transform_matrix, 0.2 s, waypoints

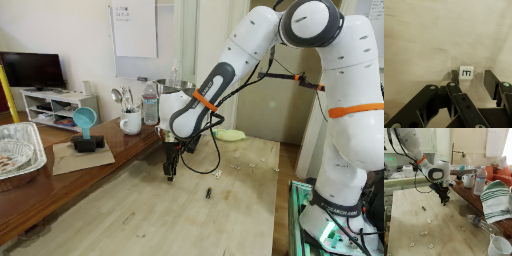R 548 26 24, -1 0 -100, -17 99 0, 39. Camera 224 637 525, 34 -86 -39, -92 -39 4
matrix: -0.986 -0.166 -0.006 0.548 -0.166 0.986 -0.004 0.026 0.007 -0.003 -1.000 0.024; gripper: 0.039

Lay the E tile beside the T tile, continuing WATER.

matrix: -0.986 -0.168 -0.005 0.550 -0.168 0.986 -0.003 0.024 0.006 -0.002 -1.000 0.020; gripper: 0.038
